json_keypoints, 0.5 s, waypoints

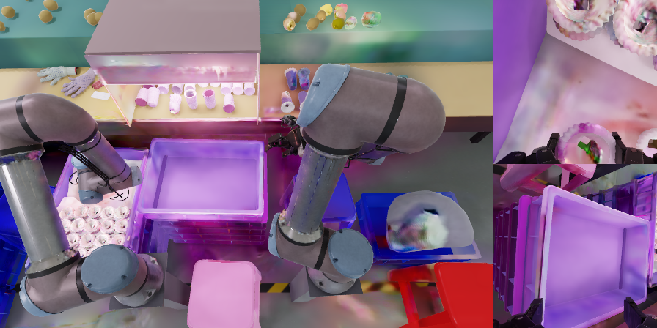R 458 -173 4, 9 62 -78, 0 78 62, 87. L 454 555 -208, 14 5 -99, -34 94 0, 58. Camera -150 -45 937, 51 -1 -86, -6 -100 -2
{"right": {"points": [447.4, -247.7, 97.3, 457.5, -215.0, -29.6, 457.7, -131.1, 37.4]}, "left": {"points": [437.6, 548.9, -89.0, 440.8, 591.2, -207.7, 466.9, 518.1, -207.7]}}

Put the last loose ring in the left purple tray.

{"right": {"points": [447.4, -247.8, 97.3, 457.6, -215.2, -29.7, 457.7, -131.1, 37.5]}, "left": {"points": [436.8, 550.4, -137.2, 446.0, 577.3, -255.8, 460.7, 535.9, -255.9]}}
